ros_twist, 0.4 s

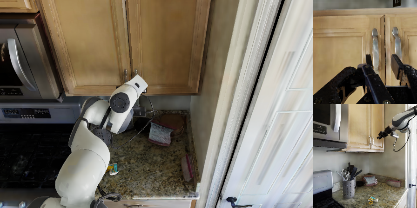R 667 -107 627, 89 -1 -45, 2 100 1, 36. Camera -247 -249 1290, 77 3 -64, 4 -100 0

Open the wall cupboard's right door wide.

twist: {linear: {x: 0.005, y: -0.003, z: 0.002}, angular: {x: 0.00, y: -0.02, z: 0.00}}
gripper: {position: 0.036}
